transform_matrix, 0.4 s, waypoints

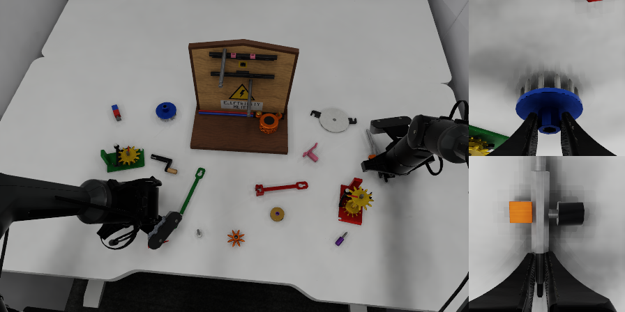R 407 -351 14, 18 -3 -98, 21 -98 6, 6. L 248 210 38, 26 42 -87, -86 52 0, 16. Camera 16 -43 702, 50 5 -87, 10 -99 0
right matrix: 0.961 0.211 0.177 0.407 0.219 -0.975 -0.026 -0.351 0.167 0.064 -0.984 0.014; gripper: 0.006
left matrix: -0.449 -0.856 0.256 0.248 -0.745 0.517 0.421 0.210 -0.493 -0.002 -0.870 0.038; gripper: 0.016

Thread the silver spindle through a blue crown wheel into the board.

right matrix: 0.892 0.376 0.249 0.412 0.384 -0.923 0.017 -0.316 0.236 0.081 -0.968 0.052; gripper: 0.000
left matrix: -0.347 -0.915 0.207 0.247 -0.862 0.398 0.314 0.198 -0.370 -0.070 -0.927 0.085; gripper: 0.000
